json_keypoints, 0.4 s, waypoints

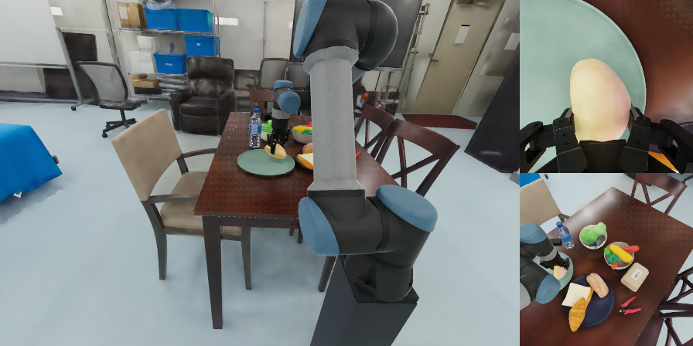R 634 202 55, -1 -1 -100, 71 -71 0, 52. Camera -387 317 502, 87 -3 -49, -1 -100 5
{"arm": {"points": [635.3, 202.3, 175.2, 608.6, 227.4, 55.4, 659.8, 176.1, 55.1]}}

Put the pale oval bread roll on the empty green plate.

{"arm": {"points": [635.6, 204.3, 166.1, 623.5, 215.0, 46.1, 646.2, 192.4, 46.1]}}
